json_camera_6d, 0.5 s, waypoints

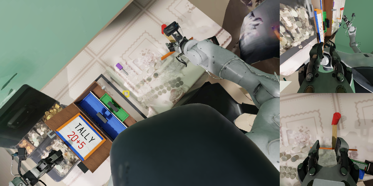R 164 -271 1026, -40 -41 82, 79 -60 9, 52. L -338 255 813, 59 -54 60, 36 -49 -79, 18. Camera 1054, 0 -16 -99
{"right": {"position": [0.164, -0.271, 1.026], "rotation": [-0.461, -0.686, -0.563, 0.792, -0.604, 0.088], "gripper": 0.052}, "left": {"position": [-0.338, 0.255, 0.813], "rotation": [-0.727, -0.680, 0.096, 0.356, -0.492, -0.795], "gripper": 0.018}}

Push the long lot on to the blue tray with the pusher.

{"right": {"position": [0.185, -0.296, 1.042], "rotation": [-0.419, -0.714, -0.561, 0.828, -0.554, 0.085], "gripper": 0.052}, "left": {"position": [-0.339, 0.255, 0.813], "rotation": [-0.727, -0.680, 0.095, 0.356, -0.492, -0.795], "gripper": 0.018}}
